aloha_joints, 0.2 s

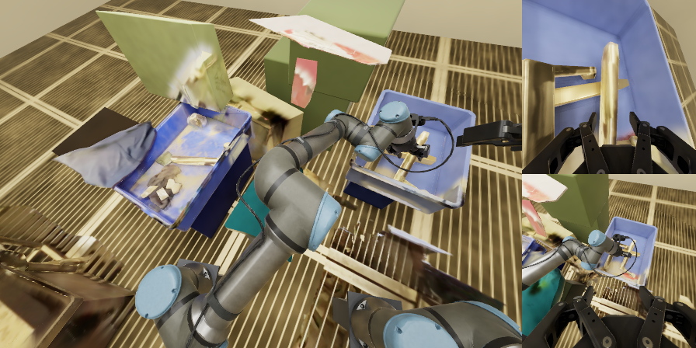R joints -73 -54 -110 -78 82 16, 376 -367 437, 49 -1 -87, -1 -100 0, 87. L joints -128 -156 -42 -46 64 -18, 609 -478 69, 7 -62 -78, -45 -72 53, 66. Camera 78 2 767, 47 16 -87, 17 -98 -9
[-2.228, -2.716, -0.728, -0.799, 1.113, -0.314, 0.76, -1.274, -0.947, -1.928, -1.365, 1.439, 0.273, 1.00]

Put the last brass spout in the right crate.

[-2.226, -2.715, -0.728, -0.799, 1.113, -0.313, 0.75, -1.274, -0.947, -1.928, -1.365, 1.439, 0.273, 1.00]
